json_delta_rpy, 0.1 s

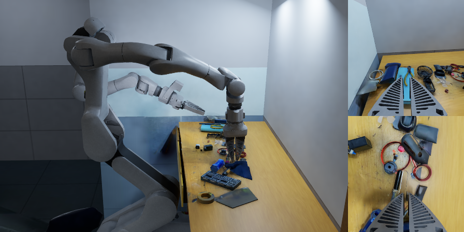R 631 -106 18, 5 1 -100, 99 14 5, 10. L 469 255 103, 91 -2 -41, -1 -100 1, 17. Camera 539 -1766 817, -10 93 -34, 99 11 0

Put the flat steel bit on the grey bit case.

{"right": {"position": {"x": -0.3, "y": -0.2, "z": -1.9}, "grip": 0.09}, "left": {"grip": 0.15}}
